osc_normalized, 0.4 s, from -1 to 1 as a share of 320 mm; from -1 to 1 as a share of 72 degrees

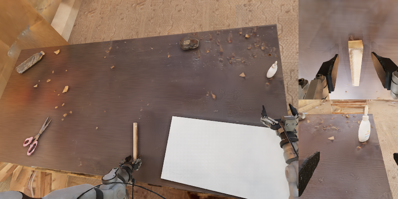R 538 -217 103, 96 12 -27, 12 -99 -2, 100. L 271 416 21, 56 11 -82, -18 98 1, 47. Camera 162 14 1018, 37 32 -87, 14 -95 -29

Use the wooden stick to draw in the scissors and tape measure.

[0.000, 0.000, 0.000, 0.000, 0.000, 0.000, -1.00, 0.000, 0.002, -0.002, -0.001, 0.000, 0.004, 1.00]
